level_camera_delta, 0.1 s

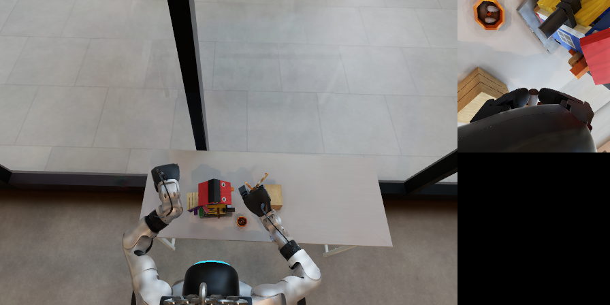R 95 987 326, -13 84 53, -76 -43 50, 13, tips -19 79 126, -19 97 121, -51 43 53. L -169 878 320, 6 100 -4, -3 4 100, 29, tips 20 63 126, 16 94 125, 47 33 51. Camera 1110, 1 89 45, 100 -2 0

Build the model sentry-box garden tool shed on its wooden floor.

R499463477516484504487i500500500m500500500 L525466471492516494497i500501500
